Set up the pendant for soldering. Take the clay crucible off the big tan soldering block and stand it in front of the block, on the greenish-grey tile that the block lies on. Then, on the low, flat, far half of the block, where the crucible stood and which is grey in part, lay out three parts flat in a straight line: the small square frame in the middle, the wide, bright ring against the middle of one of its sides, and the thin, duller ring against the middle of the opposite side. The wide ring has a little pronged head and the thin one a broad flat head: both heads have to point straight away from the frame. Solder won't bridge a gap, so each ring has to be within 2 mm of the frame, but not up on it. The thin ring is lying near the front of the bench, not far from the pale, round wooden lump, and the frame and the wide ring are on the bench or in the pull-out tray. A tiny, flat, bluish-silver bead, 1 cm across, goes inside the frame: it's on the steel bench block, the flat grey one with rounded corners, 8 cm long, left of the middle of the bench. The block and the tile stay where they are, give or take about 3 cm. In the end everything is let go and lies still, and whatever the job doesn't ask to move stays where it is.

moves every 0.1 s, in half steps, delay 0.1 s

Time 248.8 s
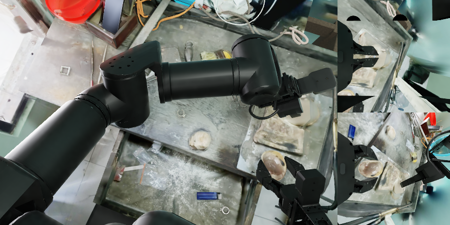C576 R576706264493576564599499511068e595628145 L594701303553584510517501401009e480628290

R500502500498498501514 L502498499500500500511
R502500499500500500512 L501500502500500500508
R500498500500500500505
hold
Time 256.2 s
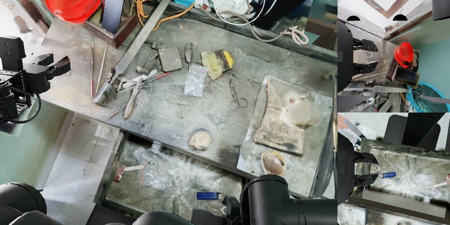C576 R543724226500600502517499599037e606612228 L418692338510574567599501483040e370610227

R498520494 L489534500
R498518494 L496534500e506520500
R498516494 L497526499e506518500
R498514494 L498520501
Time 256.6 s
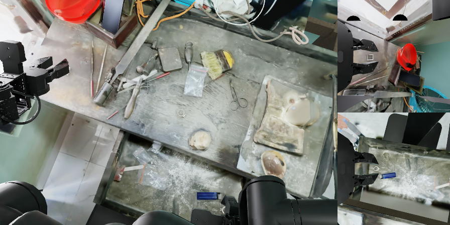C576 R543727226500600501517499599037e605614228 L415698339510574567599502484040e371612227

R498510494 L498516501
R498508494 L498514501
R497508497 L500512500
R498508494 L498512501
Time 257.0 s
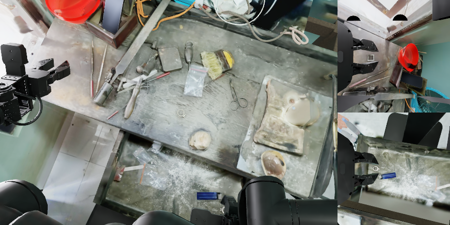C576 R543729226500600501517499599037e604614228 L415702339510574567599501484040e371614228

R498508494 L498510501
R498508494 L498510501
R499506496 L500506500
R499504496
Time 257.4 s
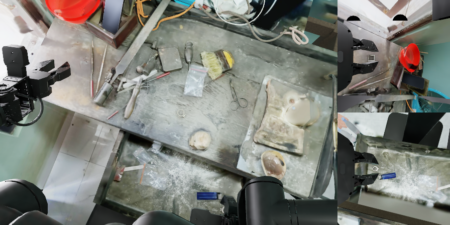C576 R543730226500600501517499599037e604615228 L415704339510574567599501484040e372614228

R499502496
R497502497
R497502497
R497502497
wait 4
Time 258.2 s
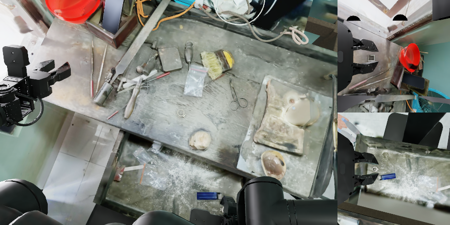C576 R543730226500600501517499599037e604615228 L415704339510574567599501484040e372615228

hold
L502504499
L506508498
L506508498
L504508499500498500500
L504508499
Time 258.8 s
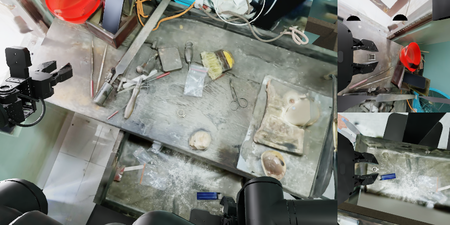C576 R543730226500600501517499599037e604615228 L416705338510574567599501484040e372615229

L504510499
L502510499
L500512500500496500500
L498508501
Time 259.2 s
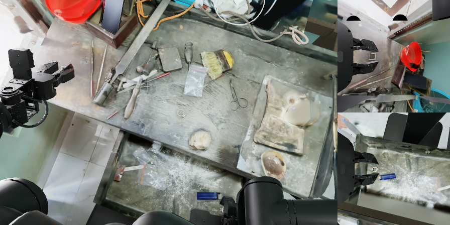C576 R543730226500600501517499599037e604615228 L416707338510574567599501485040e372617229

L497506499
L497506499
L499506498
L500506500
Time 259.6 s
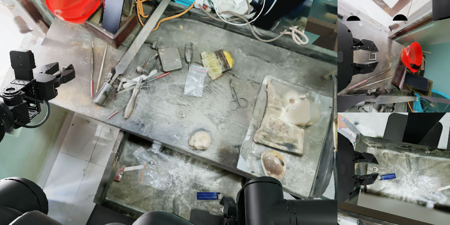C576 R543730226500600501517499599037e604615228 L416708338509574567599501486040e373617229

L498506501
L499506498
L499508496
L500500500
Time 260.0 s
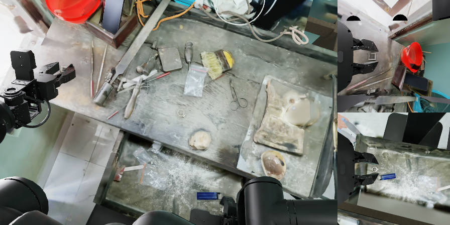C576 R543730226500600501517499599037e604615228 L416708339509573568599501486040e373618229

L500500500500500500500
hold
hold
L499500498500500500492
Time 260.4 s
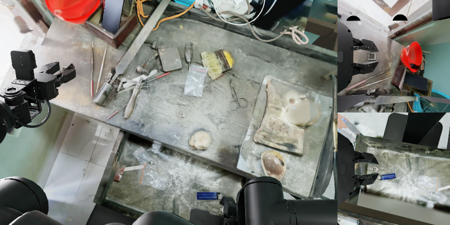C576 R543730226500600501517499599037e604615228 L417708339509573568599501486040e373618229

L499498498500500500492
L499498498500500500481
L499500498500500500484
L500500500500500500489
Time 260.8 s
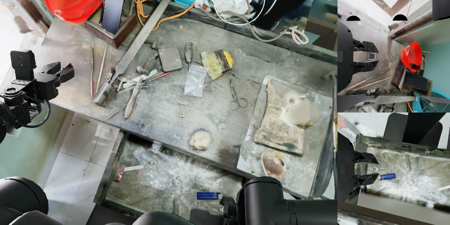C576 R543730226500600501517499599037e604615228 L417708339509573568599501485029e373618229

L499500498500500500493
L499500498500500500493
L499500498500500500493
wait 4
R503506501
R504512500
R507512497
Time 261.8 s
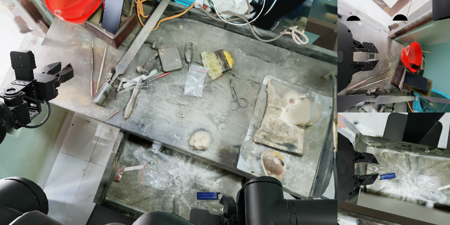C576 R543731226499600501517499599037e604615228 L416708339509573568599501485027e373618229

R507512495497498499494
R507514497499498498494
R506512500499498498495
R505514496
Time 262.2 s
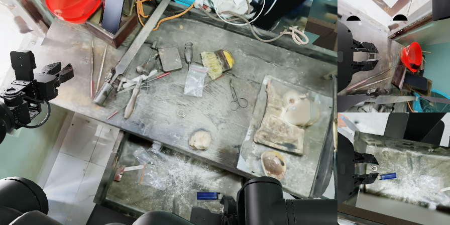C576 R544733226500600501516499599033e603616228 L416708339509573568599501485027e373618229

R501514497
R502512495
R502508495
R503508497
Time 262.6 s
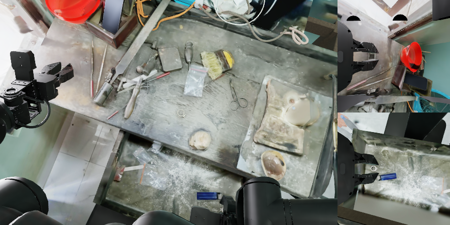C576 R544736226500600501516499599032e603617228 L416708339509573568599501485027e373618229

R501506497
R500506496
R500506496
R503506497
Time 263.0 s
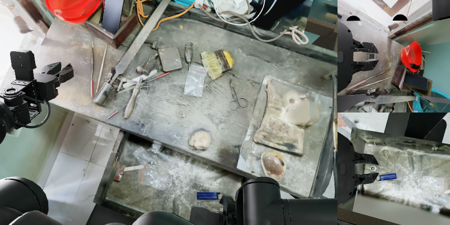C576 R544737226500600501516499599032e602617228 L416708339509573568599501485027e373618229

R500500500
hold
R500498500
hold
R502498499500500500495
R502496499500500500495
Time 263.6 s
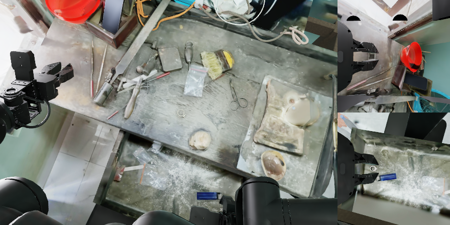C576 R544737226500600500516500599031e602617229 L416708339509573568599501485027e373618229

R502496499500500500483
R503498501500500500485
R503498503502500499489
R503498503502500499493
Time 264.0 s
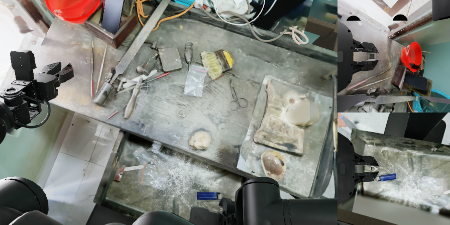C576 R544736226500600500516500599021e602617229 L416708339509573568599501485027e373618229

R503498501500500500493
R504500499500500500493
hold
hold
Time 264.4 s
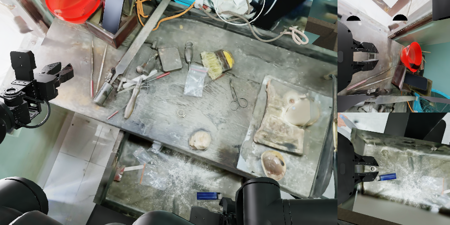C576 R544736226500600501516499599021e603617228 L416708339509573568599501485027e373618229

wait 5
R500488500 L500476500500504500490
R500476500 L500452500500508500490
R499474503 L507432502500516500490
R500478504 L516428498500524500490
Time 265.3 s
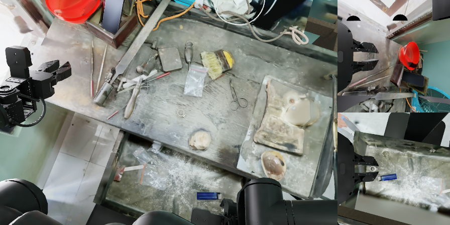C576 R544734226500600501516499599021e603616228 L417702338512573567598501481027e372614228

R500480504 L517428500501524502490
R501474504500502500490 L537446495501524502490
R500466504 L559462491501526502490
R500462504 L568472488500526500490e499496513
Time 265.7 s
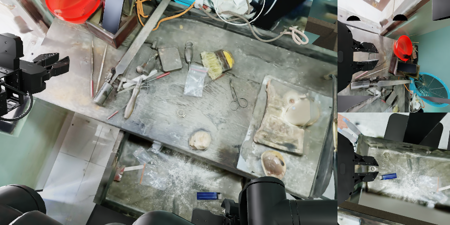C576 R544729226500600500517500599021e605614228 L423690337523573564594501465027e369607228

R500464504500502500504 L570482487500524500490e500504517
R500464504 L573490490502520499490
R500464504502502499490 L578498486500520500490
R500476504 L552500489500514500490
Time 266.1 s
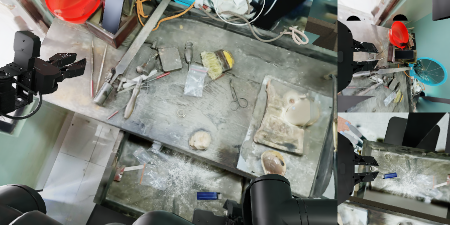C576 R544722226500600500518500598021e606611227 L437687335533573559587501450027e369606232

R500476504 L552500489500514500490
R501470504500500500504 L563500487500518500490
R500464504 L578498486500522500490
R500476504500502500490 L550500490500514500490
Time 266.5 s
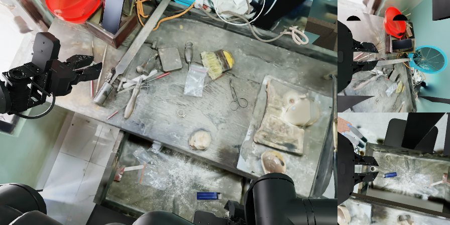C576 R544716226500600500518500598021e608608227 L449687332540574555580501440027e369606239

R500476504 L550500490500514500490e504508528
R501470504 L562500488500516500490
R502464506502502499504 L578498486502520499490
R500474506 L552500489500514500490
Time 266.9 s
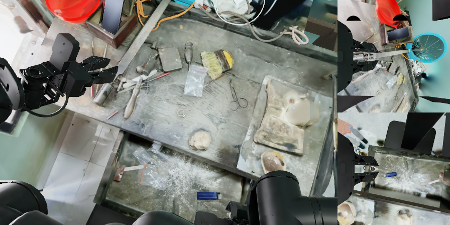C576 R544711226500600500520500598021e609605227 L461687330545574550573502432027e370607247

R501476508500500500490e502470510 L552500489500514500490
R503470507e502464512 L562500488500518500490
R506466511502500499504 L574500485500520500490
R505476507 L546502491500512500490
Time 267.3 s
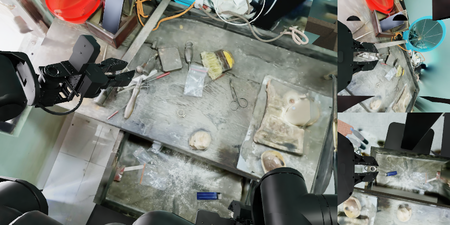C576 R544705226500600500520500598021e609601228 L473687327551574544564501423027e372605258

R503476509502502499490 L548500491500514500490
R505470507 L560502488500518500490
R504466511 L574500487500520500490
R503476509500500500504e503468503 L545504490498512501490
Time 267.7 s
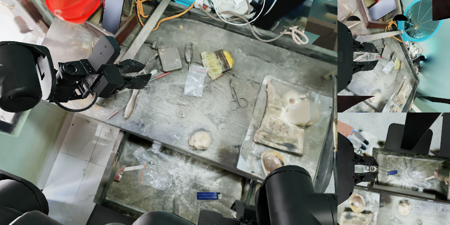C576 R545700227500600500521500598021e610597228 L485687325556573538555501416027e377600272

R508482516e506468498 L543502490501514502490
R517484522500502500490 L558504489501516502490
R519484529 L572502486500520500490
R513488523502502499504 L543506490500514500490
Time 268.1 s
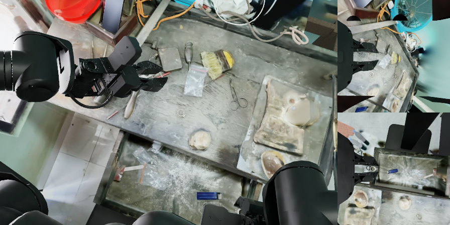C576 R547696230500600500522500597021e611591227 L497687322560573531545501411027e386593286

R512488521 L546502491501514502490
R517486522500502500490 L560502488501516502490e565476555
R519482529e508464488 L576498487500520500490
R514486520e503468497 L546504491500514500490
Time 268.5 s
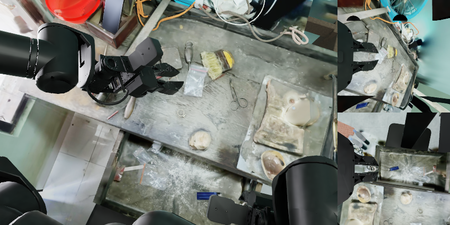C576 R550694234500600500523500597021e613588225 L508687320563574524535501406027e397588297

R517494522502502499504 L547500493500514500490
R517500523 L560502488500516500490
R522500530500502500490 L576496487502520499490
R516500520 L548502491500514500490
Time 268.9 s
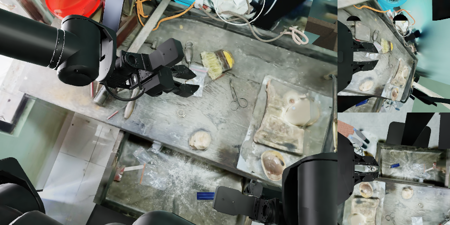C576 R553693239500600501524500597021e614584223 L519687317565574517524501403027e409586304

R517498522499504498504 L549500495500512500490
R517500523 L560502490500516500490
R521500533502502499490 L576496487502520499490
R514500520 L549500495500512500490
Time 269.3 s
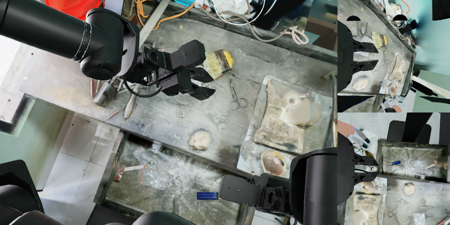C576 R556693244500600500525500597021e615582222 L531687315567574509512501401027e420585309

R514500516 L548500493500514500490
R515500518500502500504 L560502490500518500490
R517500522 L576498487500520500490
R511500513500502500490 L549500495500512500490
